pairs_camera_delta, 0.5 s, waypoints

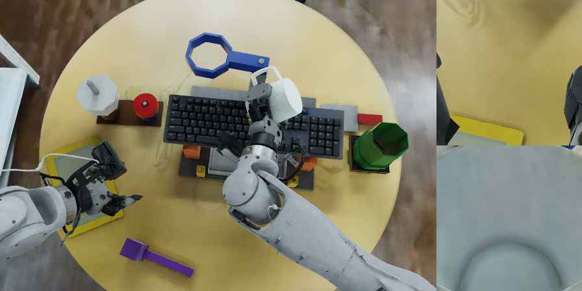R 123 -104 787, 23 -82 53, -61 -54 -57, 102. L -203 85 780, 57 -17 81, 59 77 -25, 70. Camera 918, 0 -31 -95

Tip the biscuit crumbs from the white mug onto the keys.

R: position x=+7 y=-1 z=+1 rotation rx=-1.1 ry=-7.2 rz=+2.4 grip=-40 | L: grip=+1
